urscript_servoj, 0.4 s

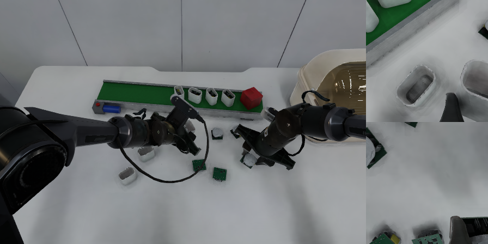R joints 24 100 -51 1 34 59, 294 -165 80, 14 15 -98, -57 -80 -21, 38. L joints -38 113 -57 -36 -1 43, 366 24 87, 51 -38 -77, -68 -73 -8, 47. Camera -13 33 677, 58 0 -82, -1 -100 0
servoj([0.4242, 1.7380, -0.8878, 0.0206, 0.5859, 1.0255]) # right
rq_move(158) # right
servoj([-0.6625, 1.9651, -1.0025, -0.6200, -0.0205, 0.7522]) # left
rq_move(135) # left

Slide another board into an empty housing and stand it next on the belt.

servoj([0.4806, 1.6477, -0.7907, -0.2106, 0.3330, 1.0180]) # right
rq_move(254) # right
servoj([-0.5402, 2.0879, -1.2680, -0.8541, 0.4032, 1.2739]) # left
rq_move(250) # left
